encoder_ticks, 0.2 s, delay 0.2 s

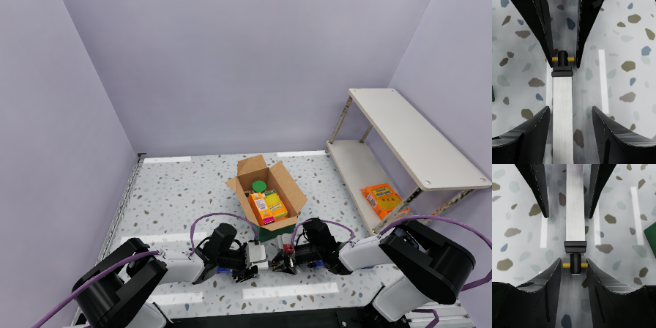R joints 36 92 19 33 -48 -32, 179 -43 21, 0 90 -43, 100 0 0, 27. L joints -43 89 25 22 38 29, 170 21 27, 0 -85 -52, -100 0 0, 49. Camera -89 68 812, 68 -4 -73, -6 -100 0
2452,3093,2268,2424,1507,1685,27,1557,3065,2331,2303,2485,2382,49

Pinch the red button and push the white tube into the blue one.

2450,3093,2267,2416,1497,1686,0,1665,2897,2337,2064,2559,2482,60
